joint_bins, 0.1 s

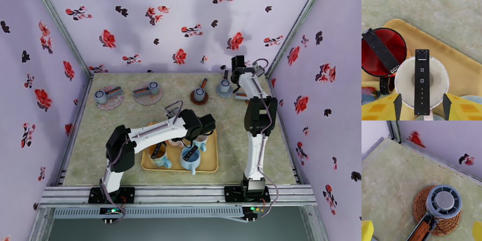R joints 2 132 116 -47 42 50, 544 -392 136, 36 -66 -66, -86 -51 3, 93. L joints -63 114 102 -80 -35 -93, 252 11 165, 50 29 -82, 48 -88 -1, 40. Camera -168 2 960, 51 -1 -86, -1 -100 1

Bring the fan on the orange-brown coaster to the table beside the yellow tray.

126 128 126 128 127 128 254 128 128 128 128 128 128 113
